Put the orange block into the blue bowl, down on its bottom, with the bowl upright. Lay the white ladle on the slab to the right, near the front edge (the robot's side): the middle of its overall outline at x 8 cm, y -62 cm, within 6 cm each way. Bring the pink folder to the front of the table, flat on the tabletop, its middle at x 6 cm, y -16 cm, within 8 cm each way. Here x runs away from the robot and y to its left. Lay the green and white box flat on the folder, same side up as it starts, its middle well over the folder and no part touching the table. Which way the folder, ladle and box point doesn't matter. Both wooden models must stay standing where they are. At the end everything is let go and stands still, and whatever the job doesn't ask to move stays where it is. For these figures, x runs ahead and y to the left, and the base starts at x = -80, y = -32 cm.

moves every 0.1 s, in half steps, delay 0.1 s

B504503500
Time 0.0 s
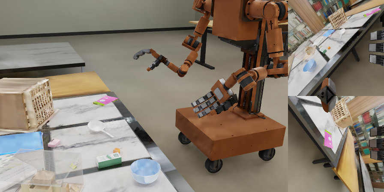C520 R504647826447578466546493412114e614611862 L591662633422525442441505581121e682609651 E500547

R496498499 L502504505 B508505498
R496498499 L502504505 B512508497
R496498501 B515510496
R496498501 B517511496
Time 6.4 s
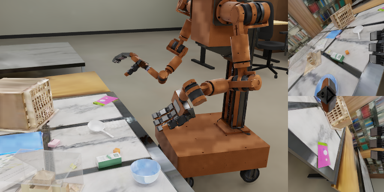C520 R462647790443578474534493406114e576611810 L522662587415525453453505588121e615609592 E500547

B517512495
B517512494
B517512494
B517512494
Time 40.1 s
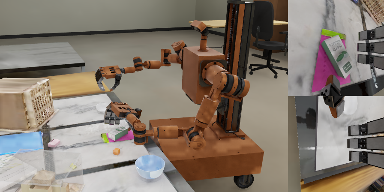C520 R428685795504598520585507448046e549648863 L467703658493599488404497529085e567683599 E500547

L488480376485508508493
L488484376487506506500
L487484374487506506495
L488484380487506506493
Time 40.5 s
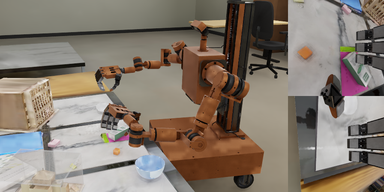C520 R428685795504598520585507448046e549648863 L465698632487597478406495534075e561679583 E500547

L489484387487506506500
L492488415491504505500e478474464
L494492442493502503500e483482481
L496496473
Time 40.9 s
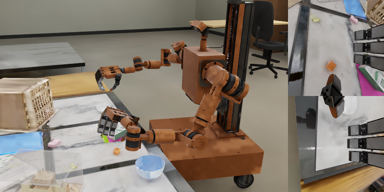C520 R428685795504598520585507449046e549648863 L462695611483594471407494537070e557674572 E500547

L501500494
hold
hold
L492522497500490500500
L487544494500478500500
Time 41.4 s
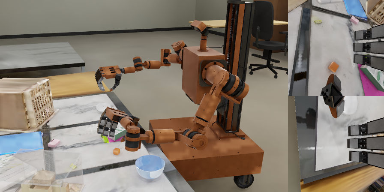C520 R428685795504598520585507449046e549648863 L462695609483594470407494536070e557674572 E500547

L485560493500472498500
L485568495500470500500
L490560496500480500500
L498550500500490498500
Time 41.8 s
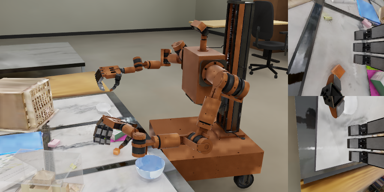C520 R428685795504598520585507449046e549648863 L459707608489594466402495518070e564680577 E500547

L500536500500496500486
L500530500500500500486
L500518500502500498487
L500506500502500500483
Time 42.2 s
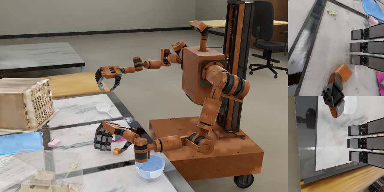C520 R428685795504598520585507449046e549648863 L458714607490594466401495515048e566682579 E500547

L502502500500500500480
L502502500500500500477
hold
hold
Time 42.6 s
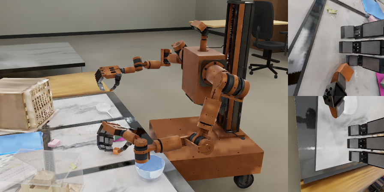C520 R428685795504598520585507449046e549648863 L459714607490594467401495515019e566682579 E500547

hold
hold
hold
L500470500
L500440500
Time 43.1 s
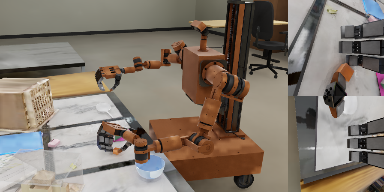C520 R428685795504598520585507449046e549648863 L459714608490594467401495515019e566682578 E500547

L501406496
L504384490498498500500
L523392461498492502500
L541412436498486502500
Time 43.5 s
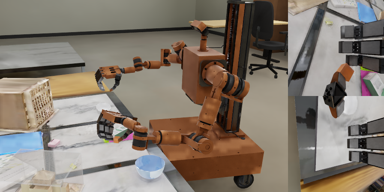C520 R428685795504598520585507449046e549648863 L460693606491594467401495514019e565680575 E500547

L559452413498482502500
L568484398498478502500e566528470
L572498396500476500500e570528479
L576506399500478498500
